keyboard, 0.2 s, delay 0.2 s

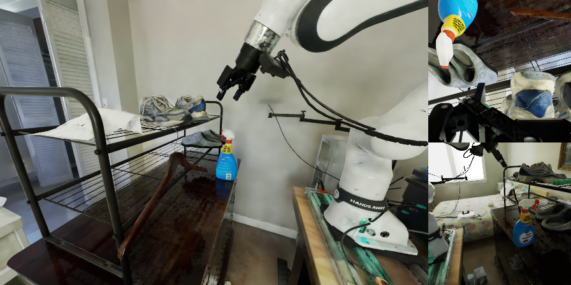R 46 -10 523, -39 83 41, -70 3 -72, 88. Camera 405, 1 28 96, 100 -4 0

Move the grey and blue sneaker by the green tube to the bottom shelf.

> a14 r22 w4 i1 e2 j2
